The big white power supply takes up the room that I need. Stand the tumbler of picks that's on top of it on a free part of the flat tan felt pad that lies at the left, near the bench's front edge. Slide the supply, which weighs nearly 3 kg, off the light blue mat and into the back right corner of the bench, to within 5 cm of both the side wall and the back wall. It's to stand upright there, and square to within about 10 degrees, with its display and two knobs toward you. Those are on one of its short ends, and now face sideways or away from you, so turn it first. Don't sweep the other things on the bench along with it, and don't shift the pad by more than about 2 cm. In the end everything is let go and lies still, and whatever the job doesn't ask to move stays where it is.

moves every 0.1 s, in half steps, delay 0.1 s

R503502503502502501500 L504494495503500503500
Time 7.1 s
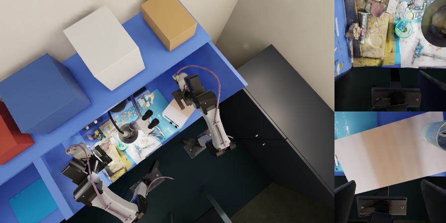C581 R528709300470588537580502560087 L417709220470588538579500561087

R506504505505504504500 L506486490506500505500
R514508512512510508500 L515466476515500510500
R523506517519516511500 L524446463523500517500
R531506513524522515500 L533428455530502523500
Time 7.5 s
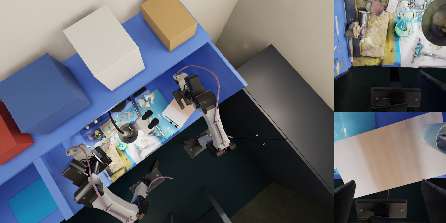C581 R529713302470586541582501558087 L418706217467585540578500563087

R534508513524526515500 L537422453535506524500
R528506511518522513500 L531440466527508518500
R528510513519522511500 L529448472523508517500
R527512518522524511500 L525454477521510515500
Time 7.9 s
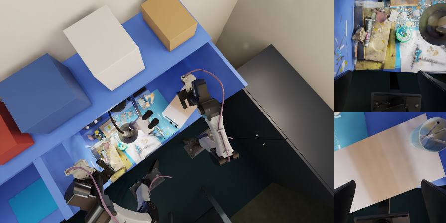C581 R533715304468578555587501549087 L423696210458574552577499563087

R526508512518522510500 L523456480520508514500
R531506513519522508500 L523460485518510513500
R530506518519522508500 L522466493514510512500
R530508515518522507500 L518472494511508509500
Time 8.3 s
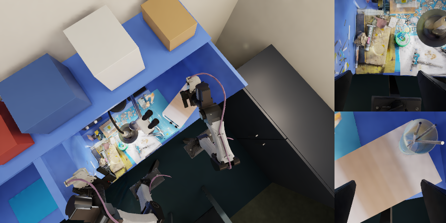C581 R536718307470571564591500542087 L424692206455569557578498563087

R522502508513518506500 L517476496509506508500
R519500508512516505500 L514480499508506506500
R519498511513516506500 L513482500505506507500
R521500513515516505500 L511484499503504505500
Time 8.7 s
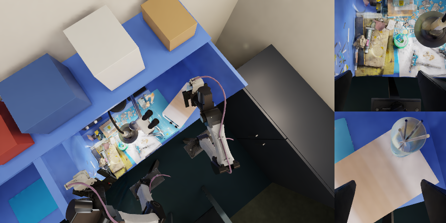C581 R539721308474565571594500535087 L425691206455566560579498562087

R522500511515516505500 L510484498503504505500
R518496507510512503500 L510486498503502505500
R518496507510512503500 L507488498503502505500
R515494510510512503500 L506492500
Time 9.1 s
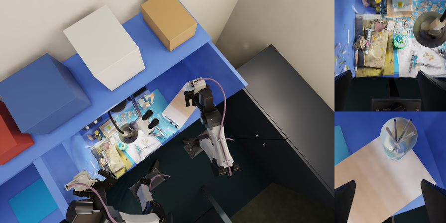C581 R540722309476562575595500530087 L426689206455565561579498561087

R513494506509510502500 L503494500
R512492505506508502500
R509490505506506502500
R507488504506506502500
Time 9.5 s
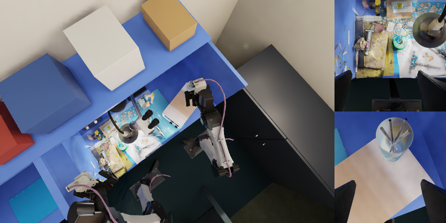C581 R541723310477561576596500529087 L426689206454564561580499560087

R506488505506506502500
R507488504506506502500
R506492502504504501500
R504496501
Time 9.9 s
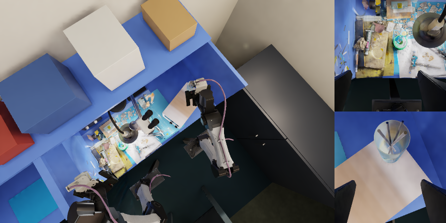C581 R542722310478559578596500527087 L426689206454564561580499560087

hold
hold
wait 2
R498504506
R497506510
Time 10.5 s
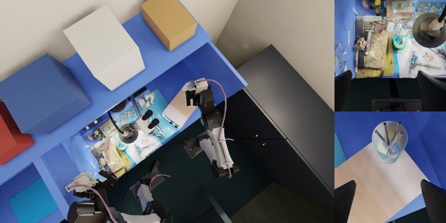C581 R542721310479558579596500526087 L426689206454564561580499560087

R495516525
R493526536
R489540546496502499492
R487548552493500499492
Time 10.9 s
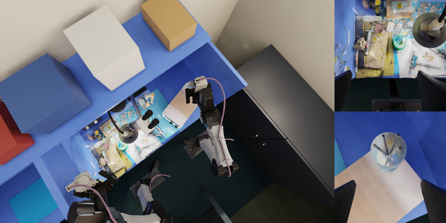C581 R541723316479556580597500526084 L426689206454564561580499560087

R488544551494500500489
R489540546496500499493
R490532531496500499495
R492524522
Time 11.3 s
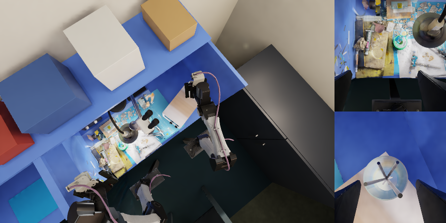C581 R540728324480557580597500525073 L426689206454564561580499560087

R494516510496498499492
R495512506496498499492
R496508502497498500484
R496506502497498500484
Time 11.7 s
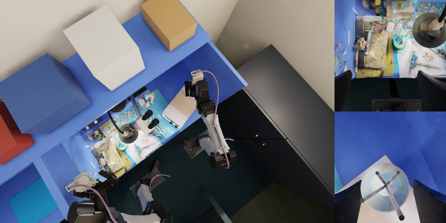C581 R539730325480558579597500525060 L426689206454564561580499560087

R496506502497498500484
R496506502497498500484
R496506502497498500484
R496506502497498500485
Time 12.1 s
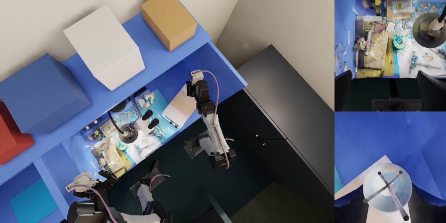C581 R539730325480558579597500525045 L426689206454564562580499560087

R496504502497498500492
R497504503498500499492
R498496499498500499492
R501488496
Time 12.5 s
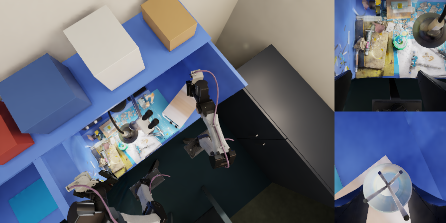C581 R539730326480558579597500524045 L426689206454564562580499560087

R501474490
R502458486
R500452487
R500446494509498502490
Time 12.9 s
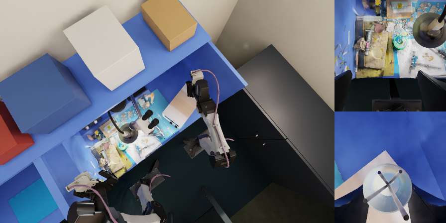C581 R540730324481562576597500525045 L426689206454564562580499560087

R497448500510498503490
R497452503513498503490
R499456504512500502490
R497458503512500502490
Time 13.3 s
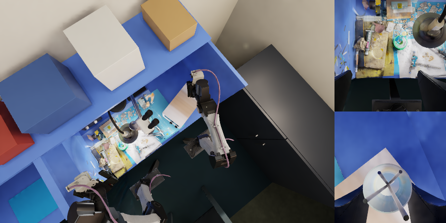C581 R540728323481563576597500525045 L426689206454564562580499560087

R497458503512500502490
R497460503512500502490
R499466502510498503490
R498476499507498501490
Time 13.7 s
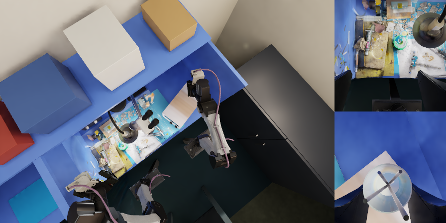C581 R540726324481561577597500525045 L426689206454564562580499560087

R498482499506498502490
R500486500
R500494497
hold
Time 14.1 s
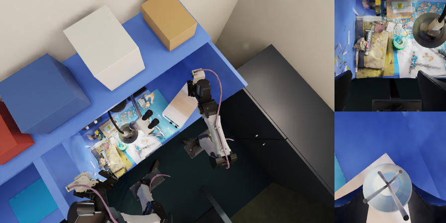C581 R540724323480559579597500524045 L426689206454564562580499560087

hold
hold
hold
hold
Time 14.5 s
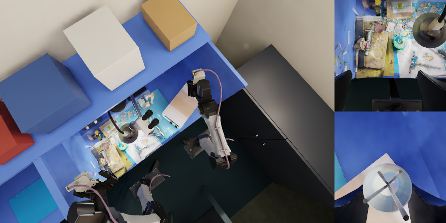C581 R540723323480558579597500525045 L426689206454564562580499560087

hold
R497502495500498500490
R495502488500496500490
R488502468498488499490
R481508452498480499490
R472516431497472497490
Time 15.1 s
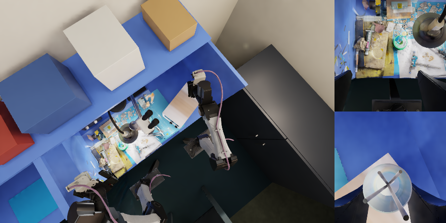C581 R539720320477556580596500528045 L426689206454564562580499560087

R461526417493464496490
R465534433491468495490
R464534435493466496490
R463536426491464495490
